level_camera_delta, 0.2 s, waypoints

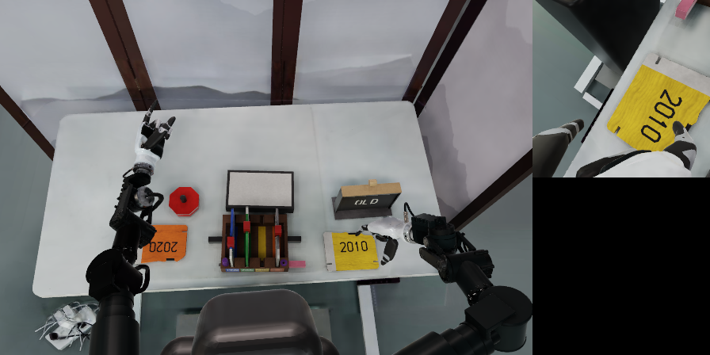R 305 1191 351, -29 83 -48, -55 26 79, 92, tips -37 105 190, -39 210 187, -34 130 137, -57 132 135, -75 133 133. L -259 1005 675, 44 -68 58, -51 35 79, 92, tips 55 103 187, 57 208 184, 48 129 136, 70 131 131, 89 132 128. Camera 1275, 2 90 43, 100 -2 0

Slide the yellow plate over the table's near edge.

R494538538520483481500
